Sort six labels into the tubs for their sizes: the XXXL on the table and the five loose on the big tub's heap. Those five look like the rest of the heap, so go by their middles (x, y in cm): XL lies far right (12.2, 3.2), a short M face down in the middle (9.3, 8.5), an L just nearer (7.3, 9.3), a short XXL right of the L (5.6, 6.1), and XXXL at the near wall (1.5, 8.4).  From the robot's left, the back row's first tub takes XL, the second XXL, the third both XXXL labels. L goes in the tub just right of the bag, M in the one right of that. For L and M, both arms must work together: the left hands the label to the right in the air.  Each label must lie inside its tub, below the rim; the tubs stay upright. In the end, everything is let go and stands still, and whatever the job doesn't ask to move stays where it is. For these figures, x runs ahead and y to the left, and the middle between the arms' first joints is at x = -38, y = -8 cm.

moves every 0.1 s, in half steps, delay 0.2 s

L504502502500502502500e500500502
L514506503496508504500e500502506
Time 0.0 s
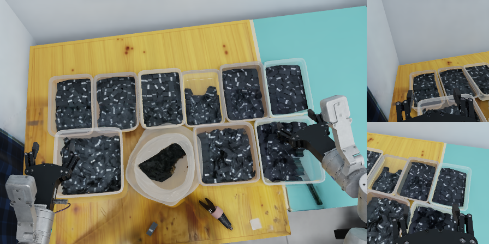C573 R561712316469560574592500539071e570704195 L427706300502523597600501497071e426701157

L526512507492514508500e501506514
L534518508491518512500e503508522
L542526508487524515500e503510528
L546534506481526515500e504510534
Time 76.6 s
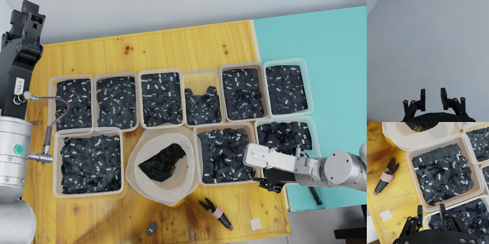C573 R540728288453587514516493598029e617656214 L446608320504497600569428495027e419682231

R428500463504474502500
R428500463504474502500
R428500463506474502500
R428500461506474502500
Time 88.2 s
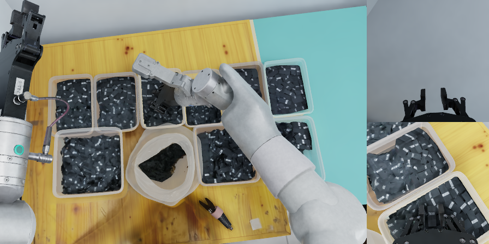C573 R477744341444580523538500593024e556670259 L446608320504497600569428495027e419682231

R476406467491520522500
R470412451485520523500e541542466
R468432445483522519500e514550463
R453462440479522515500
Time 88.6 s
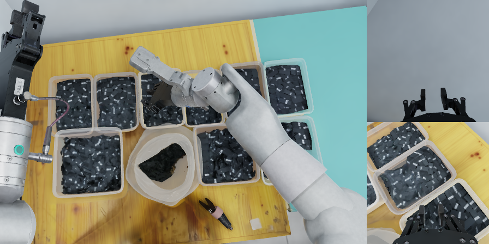C573 R474731336440576524546508589024e562672257 L446608320504497600569428495027e419682231

R449486436476518509500
R456496450482512507500
R454498450482512505495
R454506446478516503500
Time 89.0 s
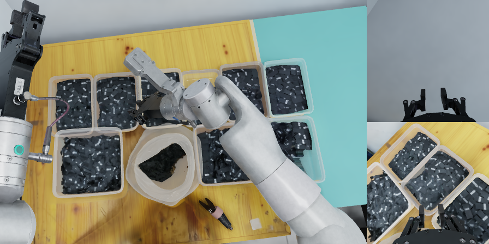C573 R467724326438575523558523578024e560681251 L446608320504497600569428495027e419682231

R447502444480512505500
R447504442480512505500e480510491
R456506448480516503500
R458504454482514503500
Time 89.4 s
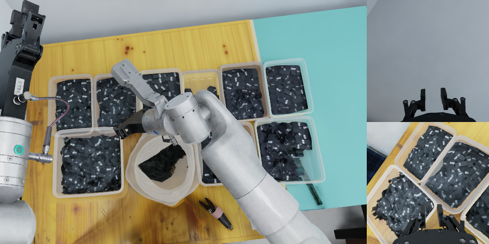C573 R458725316439577519565535568020e552687246 L446608320504497600569428495027e419682231

R454504446478512503500e461516478
R451504444478516501495e451518472
R456502454482514503500
R454502448480514501500
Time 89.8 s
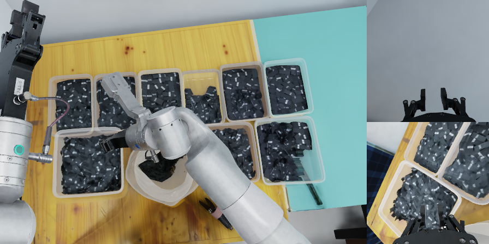C573 R451727306441579514572544554019e545690242 L446608320504497600569428495027e419682231

R454506446476518495500
R456502450480512499500e470498493
R460502454480510497500e486490509
R481510469483512489500
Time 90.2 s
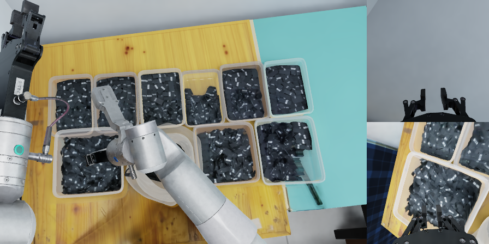C573 R442728296443582509578549539015e534693236 L446608320504497600569428495027e419682231

R468502463484510493500
R477498475490506496500
R485500483492504496500e503486522
R485502483492506496500e505484524
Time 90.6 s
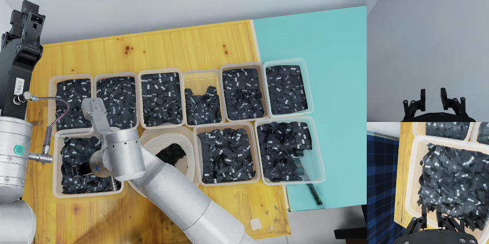C573 R437730289448585503583549527015e530691236 L446608320504497600569428495027e419682231

R491504488494506492500
R491502488494504494500
R487498489494504498500e505486520
R490498490496504498500e511484526
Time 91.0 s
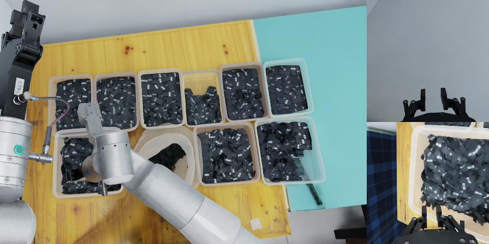C573 R434730285451587500585548521015e530689239 L446608320504497600569428495027e419682231

R498502498498504496500
R496500494496502496500
R494500490494502498500e505484520
R492498494e509486520
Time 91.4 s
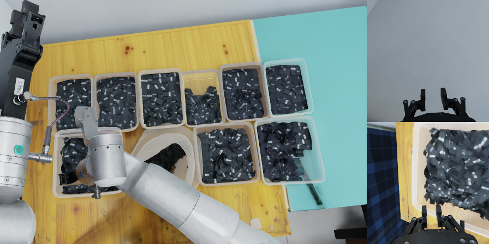C573 R433731283453588498587547517015e531687242 L446608320504497600569428495027e419682231

R504500508
R502498504
hold
hold
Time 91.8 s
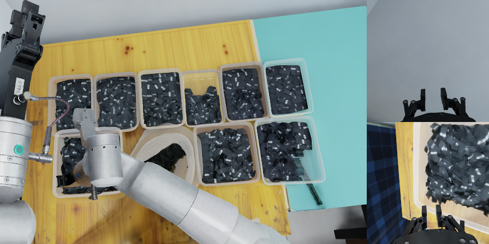C573 R431731282453588496587547515015e531685244 L446608320504497600569428495027e419682231

R502504502
R502510500
R502514500
R502516498500500498500e517482525
R504516498e519476531
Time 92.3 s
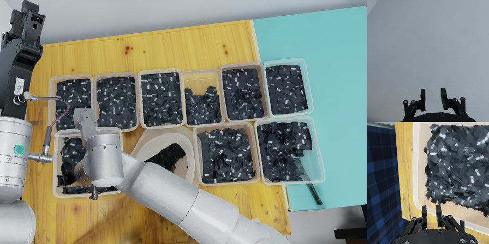C573 R432731282453588497587547515015e532685245 L446608320504497600569428495027e419682231

R511514512504500496500
R504514506
R500508502e507482518
R500508500500500498500e509480522
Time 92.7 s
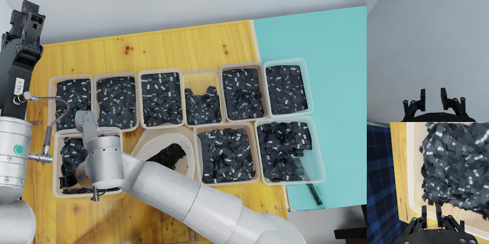C573 R432735281454589497587546516015e534682248 L446608320504497600569428495027e419682231

R506510508
R504512504
R502514500
R504516500498500498500
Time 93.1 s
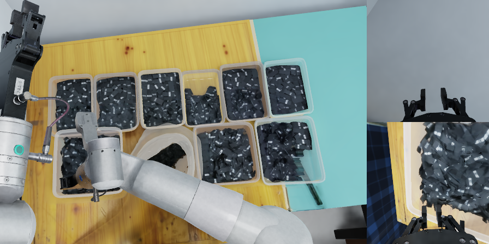C573 R432736281454589497588546516015e535680251 L446608320504497600569428495027e419682231

R504516498e500490510
R500514496e502490510
R504512504
R504514504500500498500
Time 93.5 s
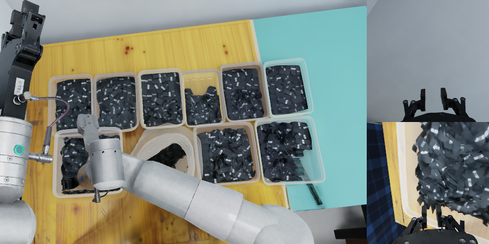C573 R432739281455589495588545515015e535680251 L446608320504497600569428495027e419682231

R502514502
R500514498
R500512496
R502516496500500498500
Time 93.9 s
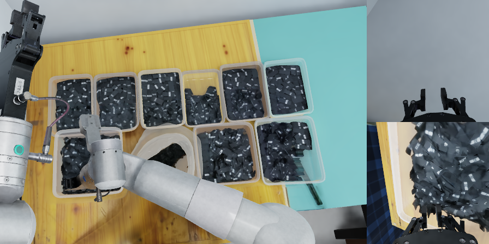C573 R433742281456590496588544515015e536679251 L446608320504497600569428495027e419682231

R502516498
R498510498
R498508498
R498508498
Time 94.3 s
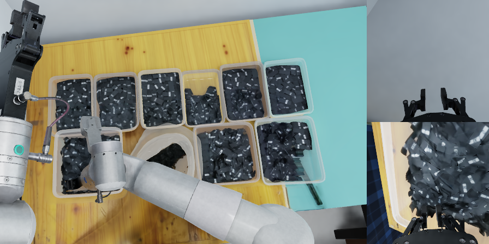C573 R433744281456590496589544515015e535680251 L446608320504497600569428495027e419682231

R500510498
R500510496
R500508496
R500504496
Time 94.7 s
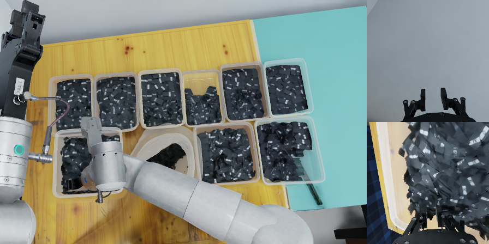C573 R433746281456590496589544515015e535680251 L446608320504497600569428495027e419682231

R500502498
R500502498
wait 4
R500498498
R500492498
R504492502
R508494506
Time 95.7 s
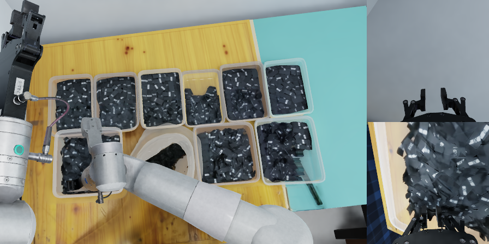C573 R433746281457590496589544515015e535680251 L446608320504497600569428495027e419682231

R515496511
R515496511
R517498511
R517496511
